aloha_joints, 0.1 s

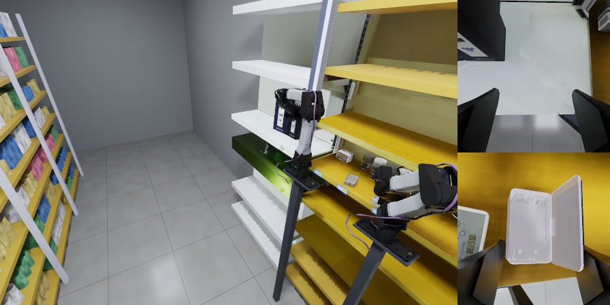R joints 50 53 9 -9 50 24, 201 -179 33, 83 -20 -52, -3 -94 33, 78. L joints 76 89 80 -64 55 66, 190 504 220, 83 -2 -55, 0 -100 4, 87. Camera -804 -465 719, 39 78 -49, 89 -45 0
[1.329, 1.546, 1.402, -1.114, 0.952, 1.148, 1.00, 0.879, 0.932, 0.156, -0.162, 0.880, 0.424, 0.90]

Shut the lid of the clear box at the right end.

[1.329, 1.546, 1.402, -1.114, 0.952, 1.148, 1.00, 0.957, 1.095, 0.250, -0.187, 1.008, 0.494, 0.67]
